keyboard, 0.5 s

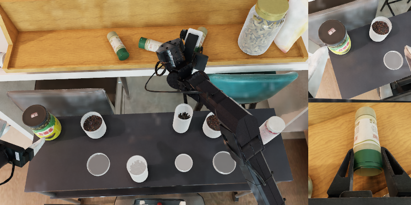R 127 676 539, 35 34 87, 93 0 -38, 38. L -348 638 226, 25 57 78, 95 0 -30, 99. Camera 776, -1 89 45, 100 1 0

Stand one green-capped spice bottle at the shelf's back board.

R> a1 x38
